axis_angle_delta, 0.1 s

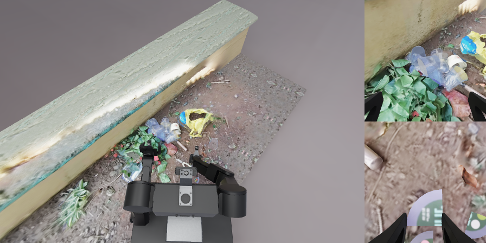R 452 -96 57, 51 -3 -86, -6 -100 0, 40. L 439 238 325, 92 1 -38, 0 -100 -4, 99. Camera -165 29 1596, 53 0 -85, 3 -100 2

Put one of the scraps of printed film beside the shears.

right position: -2.1 1.9 -0.1; rotation: 0.06 0.04 1.00 10.0; gripper: 3.0
